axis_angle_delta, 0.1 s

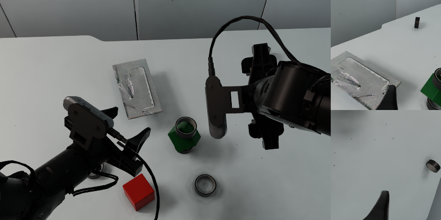R 333 -180 220, 58 -15 -80, 81 6 58, 81. L 321 54 175, 72 -62 -32, -65 -76 -1, 71. Camera 8 7 667, 57 -4 -82, -7 -100 0

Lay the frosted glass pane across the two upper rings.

right position: 3.6 5.4 -3.0; rotation: 0.68 0.04 -0.73 20.4; gripper: 8.7
left position: -1.4 4.3 1.6; rotation: 0.15 0.23 0.96 3.8; gripper: 7.2
